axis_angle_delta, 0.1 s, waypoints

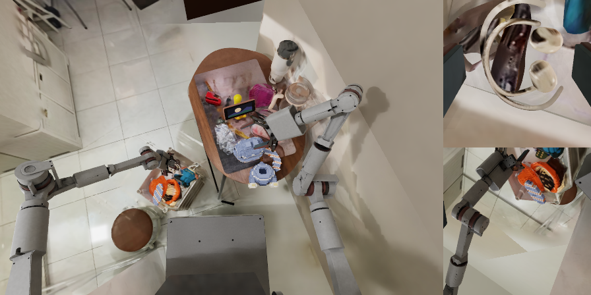R 510 -137 265, 0 64 -77, -72 -53 -44, 78. L 506 230 -202, -3 -14 -99, -97 25 0, 60. Camera 284 -37 958, 27 -1 -96, -3 -100 0

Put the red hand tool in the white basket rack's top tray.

right position: 0.0 0.0 0.0; rotation: -0.90 -0.06 0.43 0.1; gripper: 7.8
left position: -1.0 -2.6 8.9; rotation: -0.13 0.33 -0.94 0.1; gripper: 6.1
